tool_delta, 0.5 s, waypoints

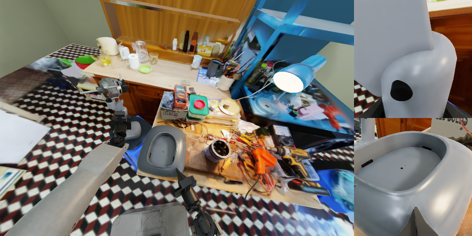R 58 551 68, -42 30 86, 89 -4 45, 0. L -285 530 368, -24 19 95, 96 22 20, 48. Base. Camera 615, 8 81 57, 99 -10 0

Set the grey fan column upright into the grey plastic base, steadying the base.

R484497499500495501500 L500498487498491502457 B500500500
